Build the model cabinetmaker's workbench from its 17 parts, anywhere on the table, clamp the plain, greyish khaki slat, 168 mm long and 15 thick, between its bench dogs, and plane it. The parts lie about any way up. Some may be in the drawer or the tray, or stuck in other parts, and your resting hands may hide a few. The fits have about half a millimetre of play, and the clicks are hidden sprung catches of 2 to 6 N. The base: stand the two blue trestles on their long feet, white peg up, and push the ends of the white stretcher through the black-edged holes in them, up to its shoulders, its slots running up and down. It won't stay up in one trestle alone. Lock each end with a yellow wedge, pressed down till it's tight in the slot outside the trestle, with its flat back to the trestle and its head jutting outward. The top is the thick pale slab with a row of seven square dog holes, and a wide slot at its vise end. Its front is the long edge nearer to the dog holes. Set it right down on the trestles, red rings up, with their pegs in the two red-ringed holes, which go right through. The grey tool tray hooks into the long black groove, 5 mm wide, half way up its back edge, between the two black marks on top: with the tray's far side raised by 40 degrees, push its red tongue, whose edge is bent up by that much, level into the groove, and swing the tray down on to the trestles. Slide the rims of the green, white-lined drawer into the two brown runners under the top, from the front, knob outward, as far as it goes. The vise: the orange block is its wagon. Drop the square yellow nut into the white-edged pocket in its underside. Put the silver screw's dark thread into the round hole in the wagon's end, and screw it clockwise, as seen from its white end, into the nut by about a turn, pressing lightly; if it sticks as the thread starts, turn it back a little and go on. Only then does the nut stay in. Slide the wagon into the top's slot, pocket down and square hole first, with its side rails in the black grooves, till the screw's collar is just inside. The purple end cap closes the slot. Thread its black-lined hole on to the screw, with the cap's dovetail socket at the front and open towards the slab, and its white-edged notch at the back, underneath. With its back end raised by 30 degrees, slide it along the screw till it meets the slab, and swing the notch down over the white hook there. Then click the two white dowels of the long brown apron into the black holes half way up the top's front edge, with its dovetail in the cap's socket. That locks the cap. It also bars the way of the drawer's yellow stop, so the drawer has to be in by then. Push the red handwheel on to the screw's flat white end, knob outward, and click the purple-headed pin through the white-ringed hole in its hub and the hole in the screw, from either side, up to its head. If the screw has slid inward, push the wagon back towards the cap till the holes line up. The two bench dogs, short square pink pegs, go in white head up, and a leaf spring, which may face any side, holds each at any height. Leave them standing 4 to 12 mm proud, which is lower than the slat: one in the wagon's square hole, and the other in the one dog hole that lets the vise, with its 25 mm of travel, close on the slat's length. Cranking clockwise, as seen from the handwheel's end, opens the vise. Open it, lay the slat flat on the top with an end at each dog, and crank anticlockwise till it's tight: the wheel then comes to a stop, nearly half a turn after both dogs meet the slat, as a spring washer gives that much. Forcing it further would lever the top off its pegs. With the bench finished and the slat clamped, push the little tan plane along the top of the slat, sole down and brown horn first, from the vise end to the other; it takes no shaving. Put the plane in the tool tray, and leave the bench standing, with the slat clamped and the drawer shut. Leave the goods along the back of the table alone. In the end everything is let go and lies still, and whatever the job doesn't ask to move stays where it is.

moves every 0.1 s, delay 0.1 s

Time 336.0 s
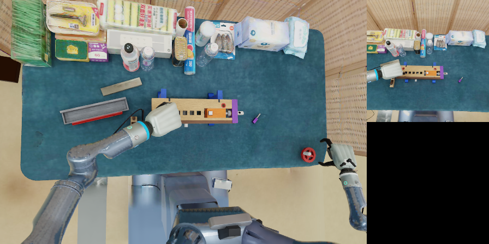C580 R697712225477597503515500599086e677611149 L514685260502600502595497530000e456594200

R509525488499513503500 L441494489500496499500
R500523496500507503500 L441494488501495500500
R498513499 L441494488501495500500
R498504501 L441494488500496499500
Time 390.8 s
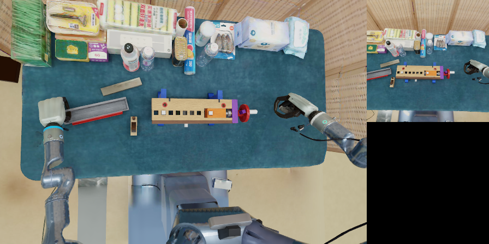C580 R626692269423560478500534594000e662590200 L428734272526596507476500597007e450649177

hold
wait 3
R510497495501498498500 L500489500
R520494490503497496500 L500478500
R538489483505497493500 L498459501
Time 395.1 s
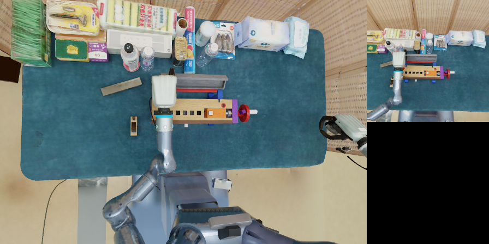C580 R666680251442579482491515598000e671585171 L524695299526574562500436577007e481670191

L498500496
hold
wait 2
L500499494
L500499488501501499498
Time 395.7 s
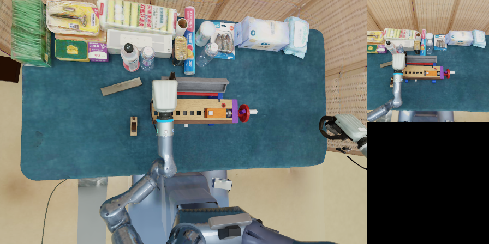C580 R666680251442579482491515598000e671585171 L524695296526574562500435576007e479669191

L500500492
L499500498e497497504
Le498497505
hold
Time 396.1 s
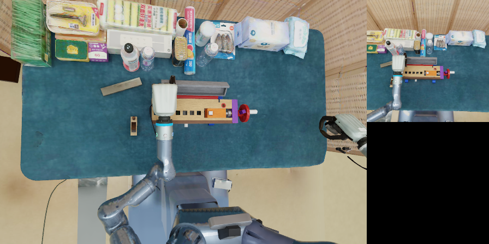C580 R666680251442579482491515598000e671585171 L524695294527573563500435576007e478669190

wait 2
L500500498
L501500496
L500500495
L500499495e497495506
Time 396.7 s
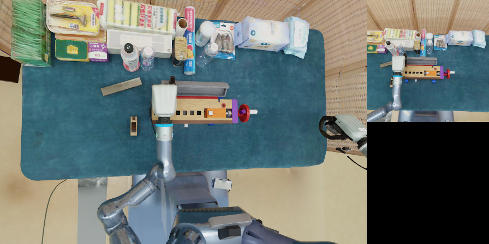C580 R666680251442579482491515598000e671585171 L524695293527573563500435576007e478669191

L500500494e496494508
L501501495
L500501497
hold
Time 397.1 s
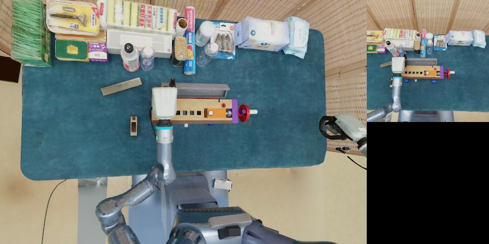C580 R666680251442579482491515598000e671585171 L524695291527573563500435576007e476667192

hold
hold
L500501499500500499498
hold
L500502501495500500498
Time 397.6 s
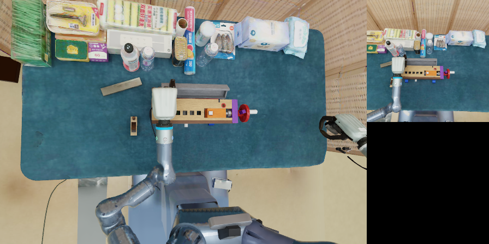C580 R666680251442579482491515598000e671585171 L524695290528573563499435576007e476667192

L500503502490500500498
L500506504486500499498e490485515
L501507505484500499498e491482519
L501507504483500499498
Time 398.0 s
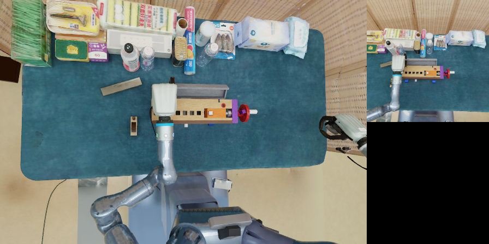C580 R666680251442579482491515598000e671585171 L524696292527583549500449586007e473663196

L501507503483500499498
L501508503483500499498
L501508503483500499498
L501508501483500499498
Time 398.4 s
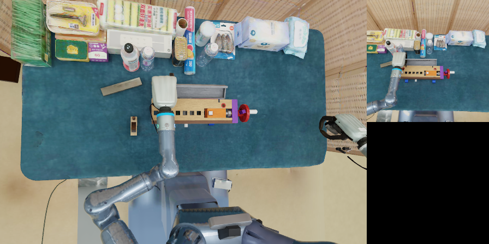C580 R666680251442579482491515598000e671585171 L524699293527592528500471596007e472655203

L501508500483500498498
L502508500485500498498
L502507499487499499498
L501505498491499499498
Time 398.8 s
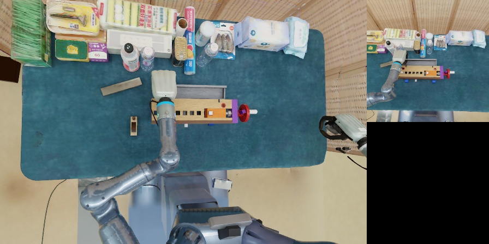C580 R666680251442579482491515598000e671585171 L524702294527596510500490599007e472648209

L501504498494500499498
L501503500497500499498
L501502501498500499498
hold
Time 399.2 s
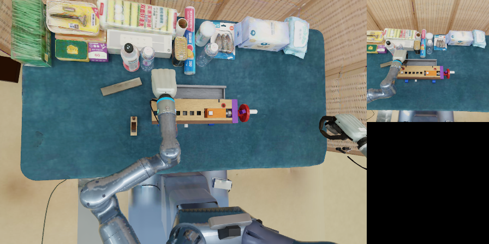C580 R666680251442579482491515598000e671585171 L524703294528596503500497600007e472645212

hold
hold
hold
L500500500500500500528
L500500500500500500528
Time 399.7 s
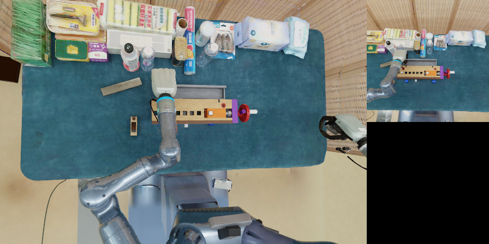C580 R666680251442579482491515598000e671585171 L524703294528596503500497600010e472645212

L500500500500500500514
L501500500500500500505
hold
hold
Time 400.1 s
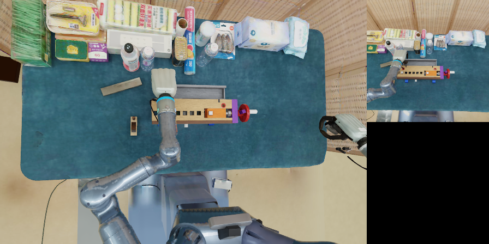C580 R666680251442579482491515598000e671585171 L524703294528596502500497600022e472644212

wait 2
R489503504500501501536 L498490500
R479506509499502503536 L496481499
R462510516499503506521 L482472500501498498500
R453514521499503507506 L470471499500496497500
R446516522499504509500 L454478499500494497500
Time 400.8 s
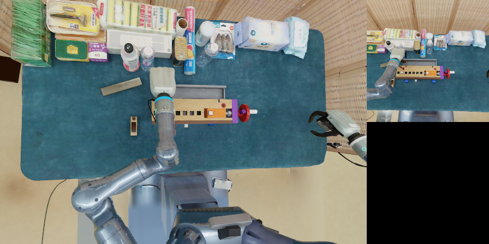C580 R653683257437576484494516599029e673590174 L519693293530595503498497600022e466640210

R446516523499504509500 L447485498500493495500
R445517522499504509500 L444500498500491494500e471507465
R444516523499504508500 L445509498501491494500e478516463
R447516519498503507500 L452523497500492493500
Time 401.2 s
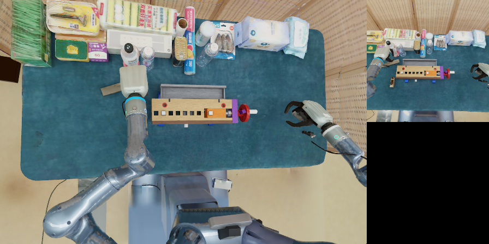C580 R632690266428568487498517599029e676606180 L497692291537592507486498599022e456640199

R450515517499502507500e497559518 L454530499500492494500
R461513508500501504500e496552510 L460537498501492494500
R469511500499502503500 L463540498501493495500
R485507499 L468538498500494495500
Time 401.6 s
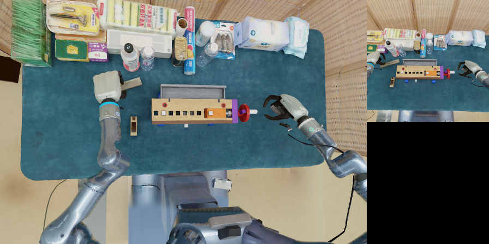C580 R616695270424564488499518598029e675623185 L479707290544589512475499597022e453648188

R494501500 L472533499501495495500e509522485
L480524500501496496500e509519489
L485517500501497497500
L493507501
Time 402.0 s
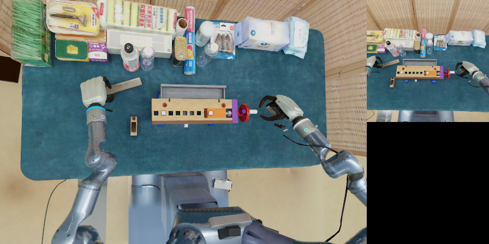C580 R614695270424564488499518598029e675626186 L470718290548587515469500595022e455654183

L497502500
hold
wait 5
R492503499
R485506499
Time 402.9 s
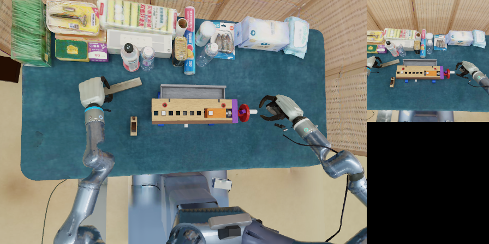C580 R614696270424564489500518598029e674627186 L469719290548586516469500595022e456655182

R482506498
R485504499
R490503500
R493502500
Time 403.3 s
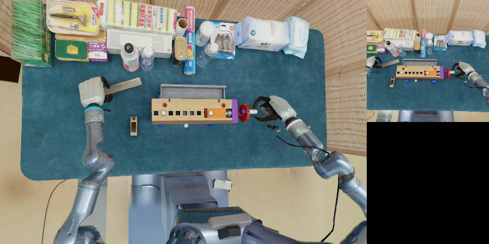C580 R608698269424564488499518598029e673631188 L469719290548586516469500595022e456655182

R496501500
R498500500
hold
hold
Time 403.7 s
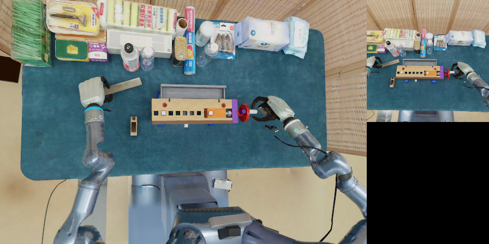C580 R607698269424564488499518598029e672632188 L469719290548586516469500595022e456655182

R499500500500500501467
R499500500500500501467
R499500500500500501491
R500500500500500500491
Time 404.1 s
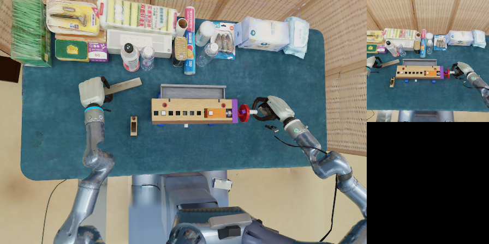C580 R607698269423563488499518598015e672632189 L469719290548586516469500595022e456655182

R500500500500500500490
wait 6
R499502505
R499503510
R499506511
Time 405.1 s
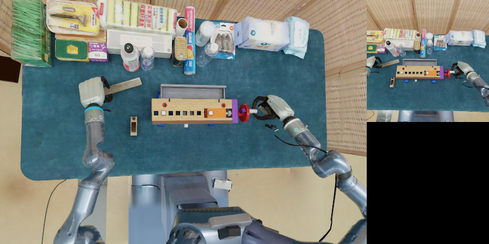C580 R607698271423563488500518598015e672633189 L469719290548586516469500595022e456655182

R499508510
R499510508
R499512507
R499513504
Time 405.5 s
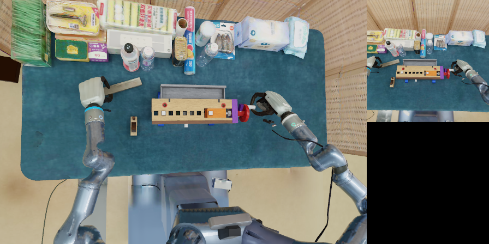C580 R607701275423563488500518598015e670635192 L469719290548586516469500595022e456655182

R499514501
R499514498
R499514496
R500513493
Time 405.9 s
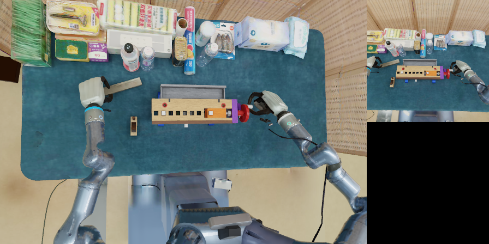C580 R607707275423563489500517598015e669639191 L469719290548586516469500595022e456655182

R500512490
R500509488
R499507487
R499504486
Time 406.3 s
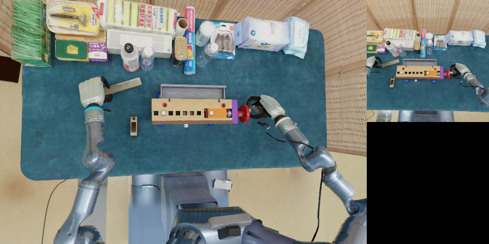C580 R607711271423563488500517598015e669642187 L469719290548586516469500595022e456655182

R499502486
R499498486
R499495487e502504486
R499492489e503502488
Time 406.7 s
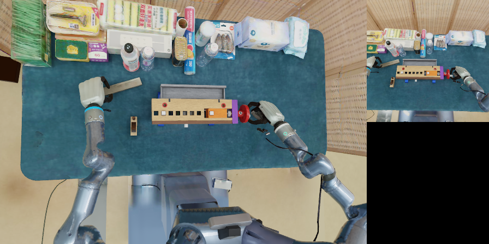C580 R607711266424563488499518598015e670644183 L469719290548586516469500595022e456655182

R499491490
R500489493
R500487495
R500485498
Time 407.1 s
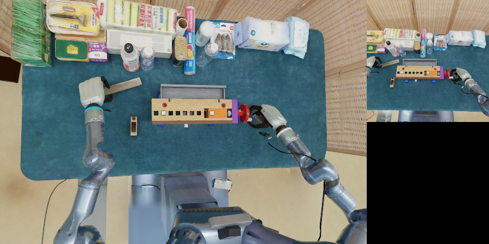C580 R606707262423563488499518598015e671643180 L469719290548586516469500595022e456655182

R501485500
R501486503
R501487505
R500488508
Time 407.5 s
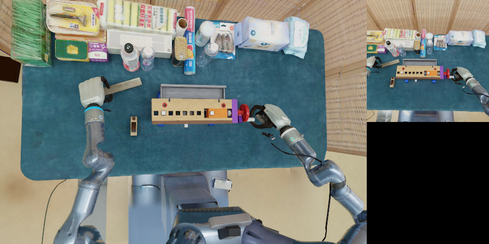C580 R606702262423563488499518598015e672639181 L469719290548586516469500595023e456655182

R500489510
R501492512
R501494514
R500497508
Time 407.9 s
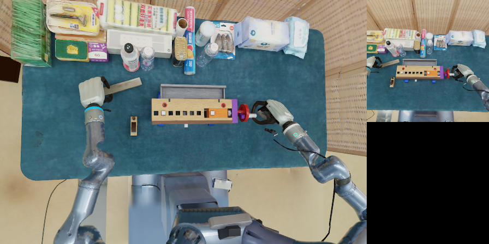C580 R606698267423563488499518598015e672636185 L469719290548586516469500595023e456655182

R500499502
hold
hold
L496505504499499500529
